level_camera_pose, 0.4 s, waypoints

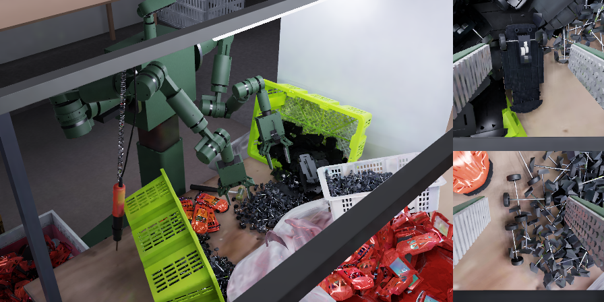R 47 1216 1460, 18 96 22, 95 -23 21, 68. L 215 1193 1650, 26 93 -26, -92 16 -36, 69. Camera 1292, 0 56 83, 100 0 0
R512804615518596522595477521068 L554798662526593474408516464069

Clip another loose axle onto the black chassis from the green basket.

R514815617518596522595477521070 L557808658552583480420540456070
